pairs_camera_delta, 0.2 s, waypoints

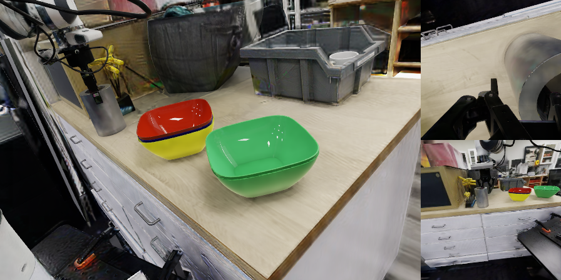R -367 -134 862, 21 86 47, -42 -35 84, 45. Camera 356, -20 -86 -48

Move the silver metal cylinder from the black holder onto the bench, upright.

position x=-2 y=+2 z=+8 rotation rx=+0.5 ry=+0.1 rz=+0.0 grip=-1
